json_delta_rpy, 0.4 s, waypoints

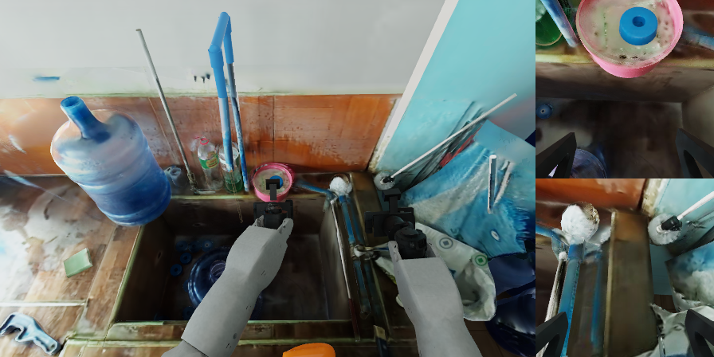R 590 -285 171, 79 -8 -61, 2 -99 16, 89. L 630 58 133, 67 3 -74, 5 -100 1, 77. Base. Camera 162 58 897, 61 2 -79, 1 -100 -2

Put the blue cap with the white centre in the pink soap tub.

{"right": {"position": {"x": 0.0, "y": -0.1, "z": 0.3}}, "left": {"position": {"x": -142.3, "y": 22.3, "z": -8.5}, "rotation": {"roll": 0.4, "pitch": -0.3, "yaw": -1.7}, "grip": 0.87}, "base": {"forward": -0.1, "left": 0.0, "turn_left": 0.0}}
